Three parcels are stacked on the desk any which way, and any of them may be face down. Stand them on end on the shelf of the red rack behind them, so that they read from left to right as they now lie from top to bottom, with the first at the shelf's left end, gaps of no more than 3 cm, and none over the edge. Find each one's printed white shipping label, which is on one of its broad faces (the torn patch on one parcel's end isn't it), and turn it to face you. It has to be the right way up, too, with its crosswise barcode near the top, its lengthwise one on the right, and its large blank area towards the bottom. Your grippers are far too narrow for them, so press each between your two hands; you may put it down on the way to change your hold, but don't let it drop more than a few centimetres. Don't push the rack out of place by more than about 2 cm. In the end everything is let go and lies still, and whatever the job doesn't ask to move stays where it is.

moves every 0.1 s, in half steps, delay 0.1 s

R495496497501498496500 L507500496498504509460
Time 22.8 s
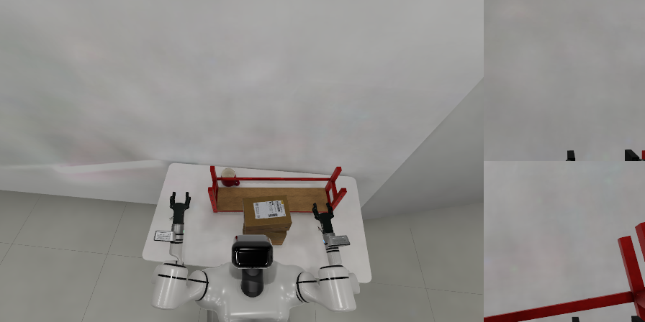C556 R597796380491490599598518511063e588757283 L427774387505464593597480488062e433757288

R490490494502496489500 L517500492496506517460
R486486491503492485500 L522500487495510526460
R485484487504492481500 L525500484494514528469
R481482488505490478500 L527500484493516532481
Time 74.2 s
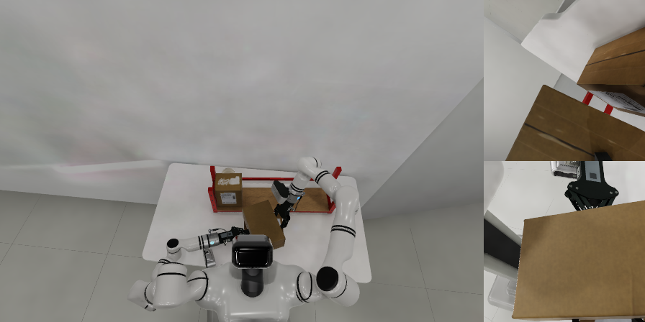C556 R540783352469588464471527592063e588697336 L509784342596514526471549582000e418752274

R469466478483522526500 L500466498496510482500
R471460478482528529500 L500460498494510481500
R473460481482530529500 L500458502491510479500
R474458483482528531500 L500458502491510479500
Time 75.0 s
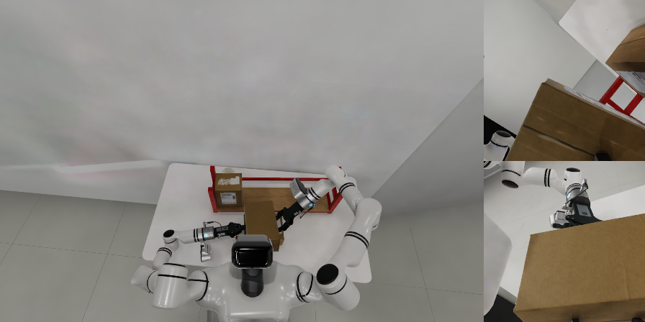C556 R538774346432565465495543590063e605704326 L506774344599495515492564576000e419752287

R480462504482528531500 L507462513488506482500
R481462506484530530500 L509462512486504483500
R481464508484530530500 L509464514484502483500
R484462512484528530500 L513466513484504485500
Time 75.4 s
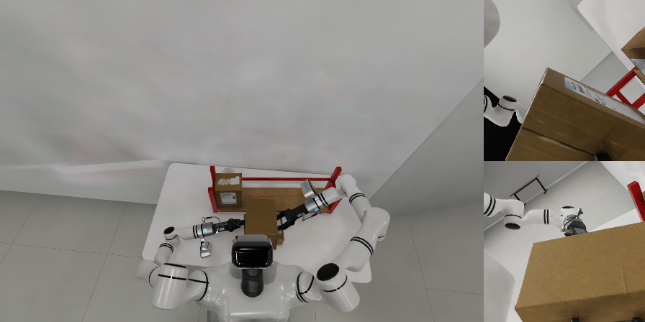C556 R537770346416548474504554584063e611709319 L505769348598487516499573568000e420752291

R485464518484528530500 L514468515485502487500
R485468518484528530500 L516470515485502487500
R488470521484528530500 L516474515483500487500
R489472525484530530500 L518476516483500489500
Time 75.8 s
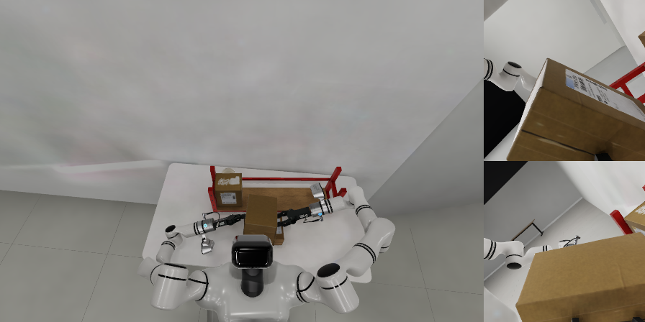C556 R537766348406531487510564576063e615716312 L505765354596481520504582557000e422752293

R492474526484530530500 L520478516484498491500
R493478526482528529500 L520478516482498492500
R494480528482526529500 L522480516482498492500
R494482530483528526500 L524484515482496494500
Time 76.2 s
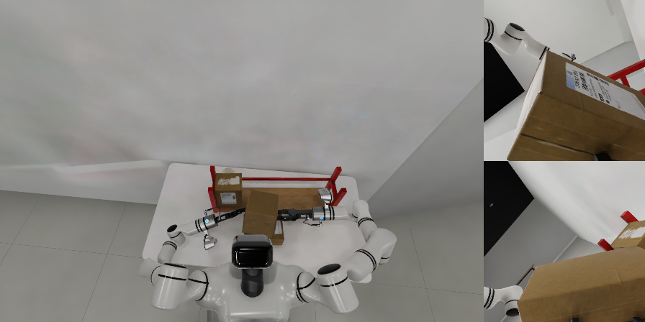C556 R537763353401515503513574566063e616722306 L506762360594480527505589546000e422752293

R497488531483528524500 L526490517481496496500
R498490529483526524500 L526490517481496496500
R499496531481526525500 L529492518481494496500
R502496534481526525500 L528494516481492496500
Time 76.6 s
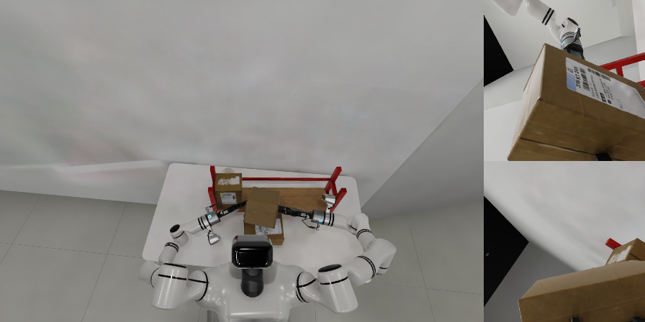C556 R539762360403500525513585552063e616730298 L508762369590484540504595530000e422753290

R505498540480528523500 L532500515479492498500
R505502540480526523500 L534502517480494500500
R502508538480526521500 L536506516480492500500
R503510540480526519500 L538508516480492500500
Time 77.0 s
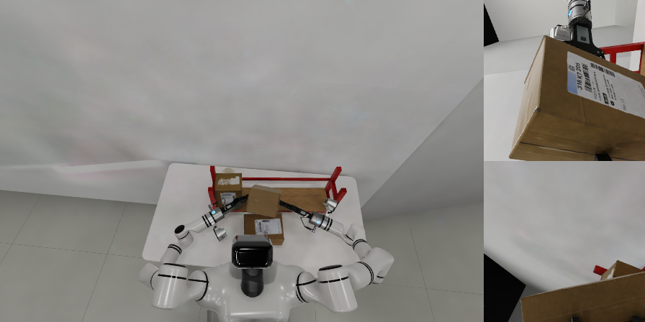C556 R541764369411492545510593536063e614735292 L510765378585493552501599512000e423754288

R502512536479522517500 L540510514482492500500
R502514534481520516500 L540508516482492502500
R499516533483520514500 L540510516482492502500e499496523
R497518531482518512500 L538510516484494502500
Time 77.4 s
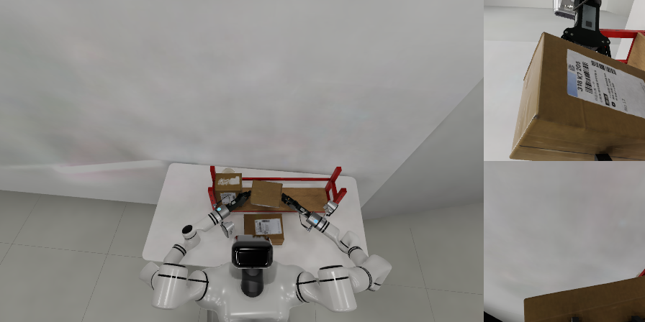C556 R545770379423492563506598520063e612739288 L513771386578505563498600495000e423754289

R497520531482516510500 L540512514484494500500
R499520531482516510500 L542512513486492501500
R501524531481516508500 L544516513484492500500
R499526531481514508500 L544518515484492500500
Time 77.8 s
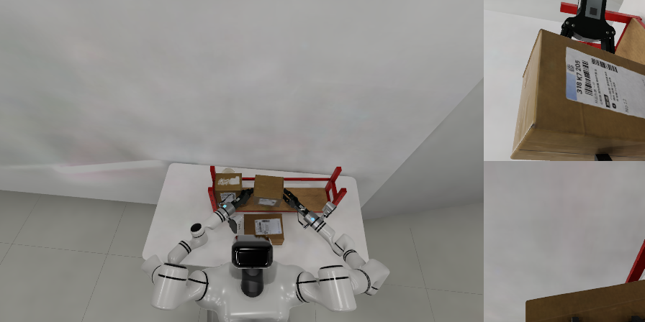C556 R549777387434499575503600504063e610742285 L515778392570517570496598480000e424753294

R499532533481514506500 L545526517482490500500
R500538537480516502500 L547534518480490500500
R500540537482516502500 L547536516482490500500
R498538535484512502500 L544536515482490500500
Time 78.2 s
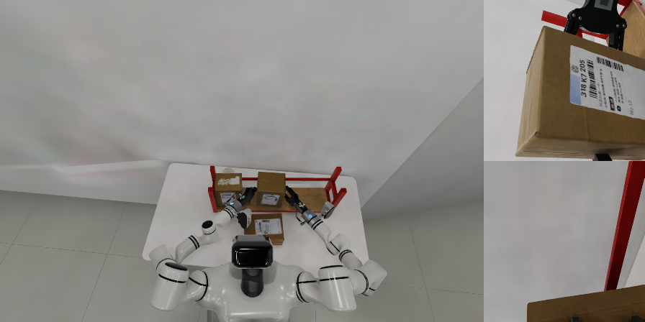C556 R553787394445511583501599488063e608744285 L518787399560529574497594465000e429752302

R493530524488508501500 L542532505487496497500
R489520515494504501500 L538520498495502497500
R483512508 L533512493
R480508504 L530506489501506496500
